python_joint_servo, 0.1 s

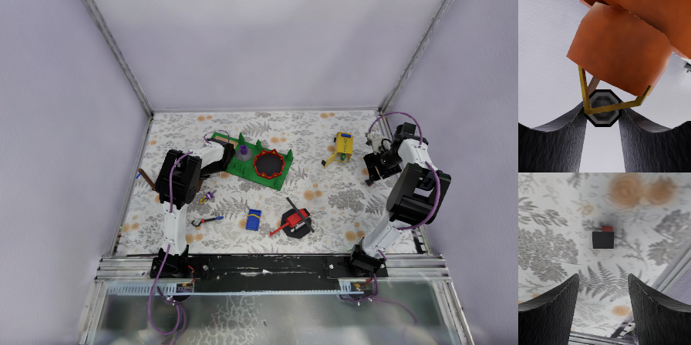R joints -23 104 76 -52 -10 -41, 323 -434 84, 24 9 -97, 34 -94 -1, 56. L joints -21 123 82 -72 -56 33, 335 342 114, 11 86 -50, -88 -15 -45, 32. Camera -170 14 965, 51 2 -86, 0 -100 -2
right.servo_j([-0.394, 1.817, 1.333, -0.908, -0.171, -0.714])
right.gripper.move(0.056)
left.servo_j([-0.370, 2.141, 1.430, -1.257, -0.981, 0.571])
left.gripper.move(0.032)

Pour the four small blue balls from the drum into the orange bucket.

right.gripper.move(0.055)
left.servo_j([-0.370, 2.146, 1.435, -1.280, -0.992, 0.562])
left.gripper.move(0.000)
